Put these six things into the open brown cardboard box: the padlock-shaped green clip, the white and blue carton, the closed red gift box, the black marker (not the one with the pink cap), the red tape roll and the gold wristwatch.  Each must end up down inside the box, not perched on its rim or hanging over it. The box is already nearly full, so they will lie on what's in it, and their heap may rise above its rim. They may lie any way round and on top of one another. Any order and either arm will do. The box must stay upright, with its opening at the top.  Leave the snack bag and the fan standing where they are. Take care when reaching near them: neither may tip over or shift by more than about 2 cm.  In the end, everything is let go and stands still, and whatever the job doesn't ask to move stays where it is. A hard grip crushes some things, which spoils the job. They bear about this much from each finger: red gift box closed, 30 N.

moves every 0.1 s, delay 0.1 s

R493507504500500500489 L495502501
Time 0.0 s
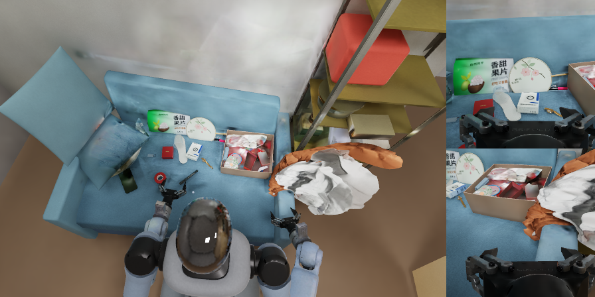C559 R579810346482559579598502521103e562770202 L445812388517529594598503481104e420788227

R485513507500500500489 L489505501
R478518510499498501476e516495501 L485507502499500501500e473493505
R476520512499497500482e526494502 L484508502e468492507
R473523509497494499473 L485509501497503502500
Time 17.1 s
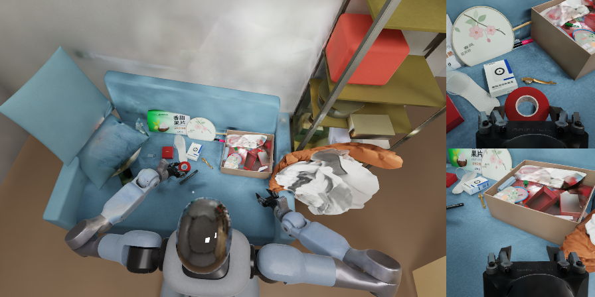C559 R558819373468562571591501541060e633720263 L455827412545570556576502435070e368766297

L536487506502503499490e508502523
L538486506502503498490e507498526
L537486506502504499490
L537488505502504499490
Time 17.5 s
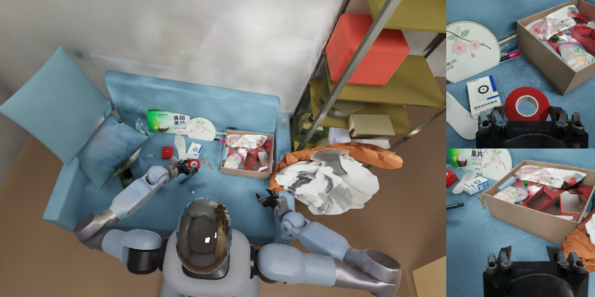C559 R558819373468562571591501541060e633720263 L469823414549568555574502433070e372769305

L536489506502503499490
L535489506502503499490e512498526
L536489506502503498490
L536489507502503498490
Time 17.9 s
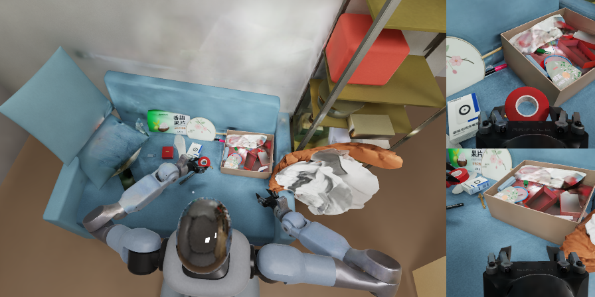C559 R558819373468562571591501541060e633720263 L483820417552566554571502429070e378771314

L536490506501503499490e515497526
L535490507501503499490e515494528
L535490508502503499490
L536491507502503499490
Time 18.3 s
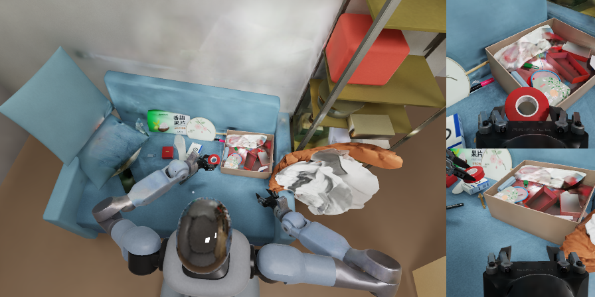C559 R558819373468562571591501541060e633720263 L497818419555565553568502427070e384771324

L535492506501503499490
L535491507501502499490e518493525
L534492507502502499490e518490525
L536491507502503499490
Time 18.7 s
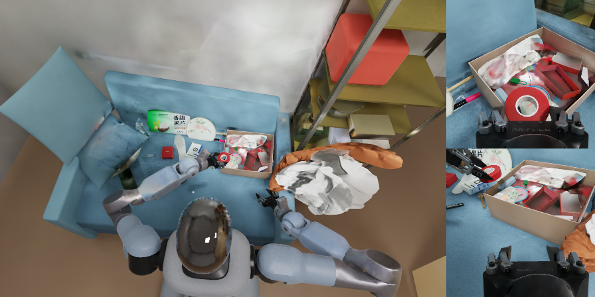C559 R558819373468562571591501541060e633720263 L512815422558563552565502424070e393771333

L536493506501503498490
L535493507501503498490
L534495507502503499490e521488523
L535494507502503499490e522483525
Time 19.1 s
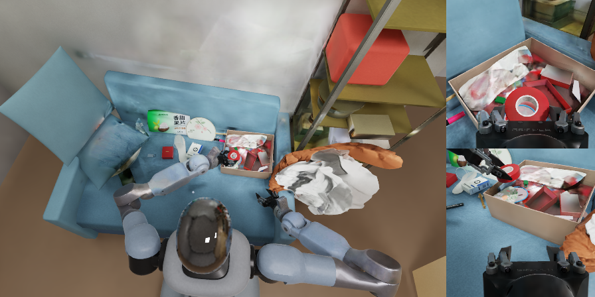C559 R558819373468562571591501541060e633720263 L526814424561561550562502422070e402771341

L534494508502503499490
L535496508
L536498507501502499490
L535498506501503499490e525484519
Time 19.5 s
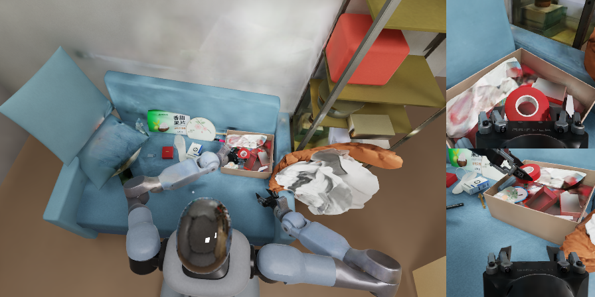C559 R558819373468562571591501541060e633720263 L541813427564560549559503419070e412767349

L533500508501502499490e525481519
L532502510502502500490
L534504507501502499490
L531509507
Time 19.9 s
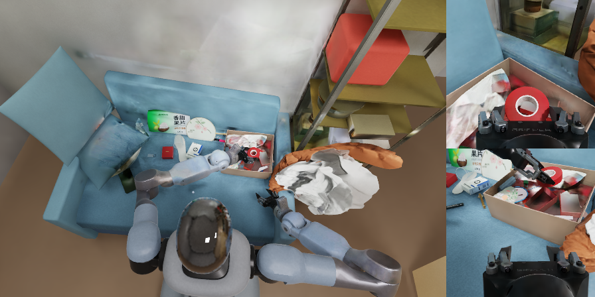C559 R558819373468562571591501541060e633720263 L555814429566558547556503417070e423763355

L528512507501501499490e528494507
L517509505e517491507
L509511505
L509511505
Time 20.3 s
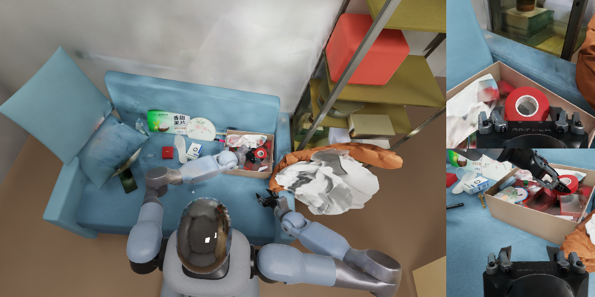C559 R558819373468562571591501541060e633720263 L564819431567557547555504416070e433762357

L510513501
L507512501
L505509501
L503507500e504496502
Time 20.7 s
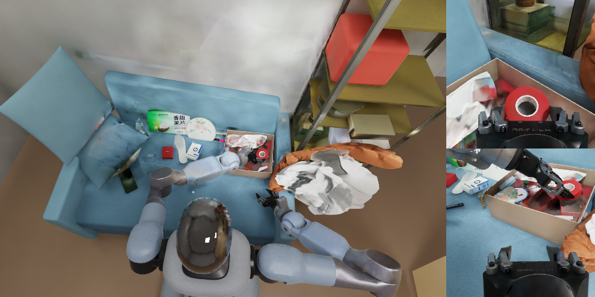C559 R558819373468562571591501541060e633720263 L568823432567557547555504416070e437763357

L502507499e503496502
L501506501
L502504502
L502505501
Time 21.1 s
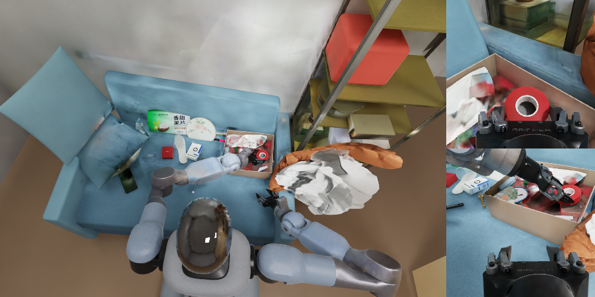C559 R558819373468562571591501541060e633720263 L568826432567557547555504416070e439762358

L501504500
L500503499500500500515
L500501498500500500515
L501500499500500499513
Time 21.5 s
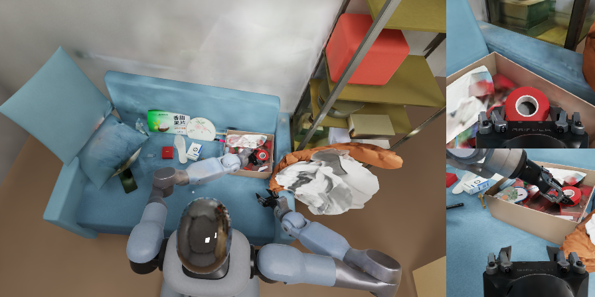C559 R558819373468562571591501541060e633720263 L568828433567557547555504416075e439763357

L501499498500500499505
hold
hold
hold
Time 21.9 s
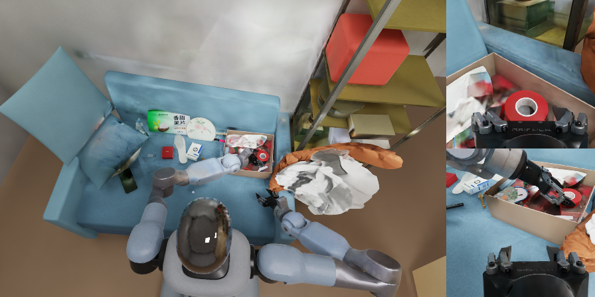C559 R558819373468562571591501541060e633720263 L569828432568557547555504416084e439763357

hold
L495490498
L491481495
L482473494498496500500
L476468492497493500500
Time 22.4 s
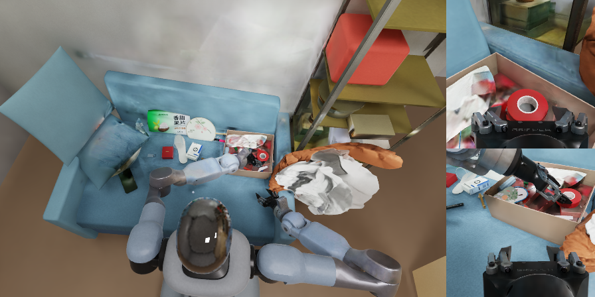C559 R558819373468562571591501541060e633720263 L565825431566558548556503417084e435762357

L474471491496489499488
L475477491495487499488
L474485489494486499482e484499498
L471487492494484500489e486496500
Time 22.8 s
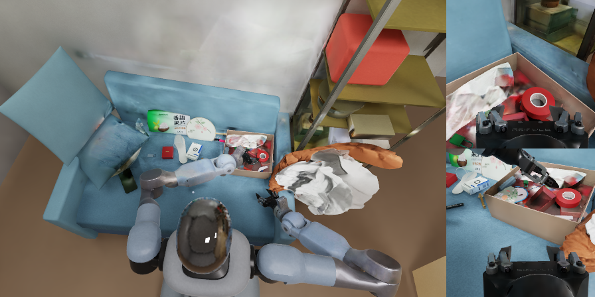C559 R558819373468562571591501541060e633720263 L553816428557562554570498429072e426763355

L469489495495484501484
L471490495495485500489
L469496496494484500484
L469497496494484499489e492499499
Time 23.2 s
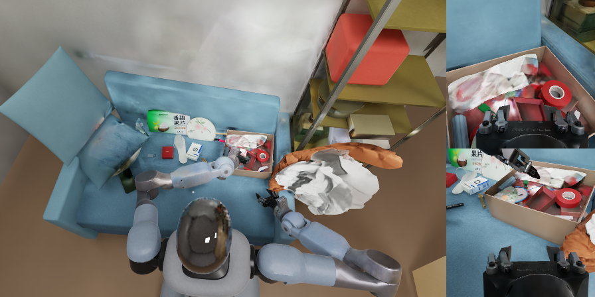C559 R558819373468562571591501541060e633720263 L540813426542567561585494448054e422764354

L469499497494484499486e492496500
L466500500495484501491
L468501499494484501494
L468503498494483500500
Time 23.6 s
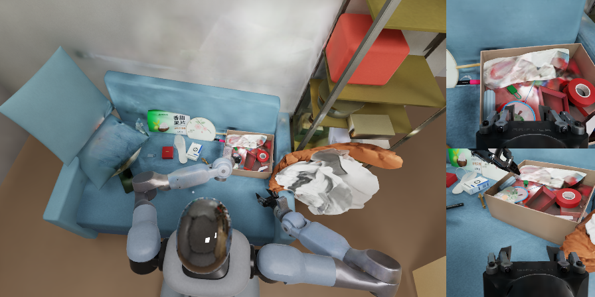C559 R558819373468562571591501541060e633720263 L526813425527573563595491471039e419765353

L468504499494483500500
L468507499494483501500
L468507501494483501500
L469509500494483500500e497495502
